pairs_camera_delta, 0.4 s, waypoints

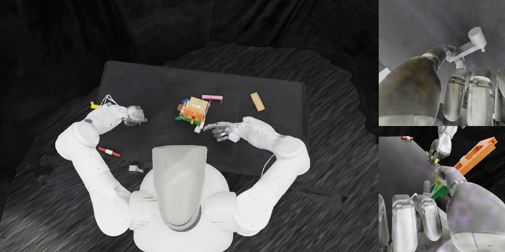R 83 15 1231, -97 12 -19, 15 -27 -95, 24, tips -44 -79 198, -42 -109 197, -24 -78 98, -3 -82 92, 18 -87 80. L -280 -20 1321, -6 22 97, 87 -47 16, 5, tips -39 86 191, -41 99 192, -25 75 101, -5 78 96, 15 80 86. Camera 1288, -1 -30 -96

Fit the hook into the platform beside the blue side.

R: position x=+0 y=+0 z=+0 rotation rx=+0.0 ry=-0.1 rz=+0.1 grip=+2 thumb thumb_x=+0 thumb_y=+0 thumb_z=+0 index index_x=+0 index_y=+0 index_z=+0 ring ring_x=+0 ring_y=+0 ring_z=+0 | L: position x=+142 y=+59 z=-28 rotation rx=+2.1 ry=+2.0 rz=-4.1 grip=-5 little little_x=+0 little_y=+0 little_z=+0
